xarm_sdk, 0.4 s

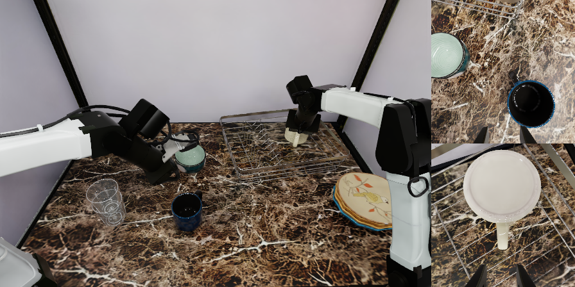R 513 -295 138, 53 -20 -83, -35 -94 1, 30. L 260 126 190, 35 -40 -85, -86 -49 -12, 31. Camera -179 20 667, 76 -1 -65, -1 -100 0
right.set_servo_cartesian([513.2, -294.9, 137.8, 179.6, -34.2, -20.1])
right.set_gripper_position(272)
left.set_servo_cartesian([259.7, 126.0, 189.5, -171.9, -31.0, -64.7])
left.set_gripper_position(283)

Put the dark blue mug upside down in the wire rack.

right.set_gripper_position(273)
left.set_servo_cartesian([230.2, 138.2, 164.2, -179.2, -14.5, -59.5])
left.set_gripper_position(294)
